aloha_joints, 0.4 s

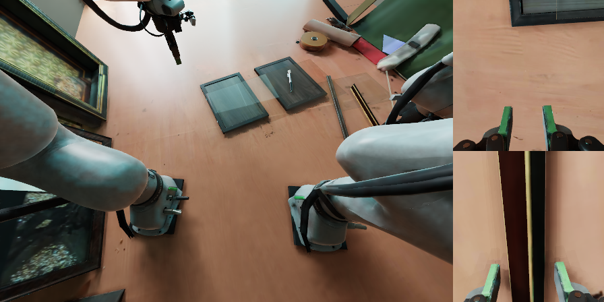R joints -51 20 2 -139 -2 159 -53, 325 -672 16, 0 0 -100, 14 -99 0, 57. L joints -14 7 12 -121 -2 129 66, 559 286 202, 0 0 -100, -90 -43 0, 34. Camera -61 6 600, 41 6 -91, 7 -100 -3
[-0.243, 0.129, 0.213, -2.119, -0.034, 2.245, 1.145, 0.38, -0.888, 0.347, 0.035, -2.423, -0.027, 2.772, -0.930, 0.63]

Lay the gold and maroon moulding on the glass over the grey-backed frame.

[-0.243, 0.129, 0.213, -2.119, -0.034, 2.245, 1.145, 0.38, -0.888, 0.348, 0.034, -2.423, -0.028, 2.772, -0.926, 0.04]
